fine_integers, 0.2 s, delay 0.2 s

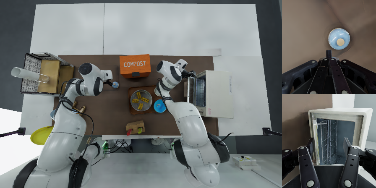R 646 -432 158, -6 -87 -49, -4 -49 87, 56. L 608 270 93, 0 0 -100, -54 -84 0, 0. Camera 435 -17 874, 9 0 -100, 0 -100 0
64610,-43223,15762,20818,-823,-417,5619,60782,27014,9293,30110,-8902,-8,0

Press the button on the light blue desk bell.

64325,-49272,19574,20434,-732,-406,5634,60782,27015,9293,30118,-8875,15,0
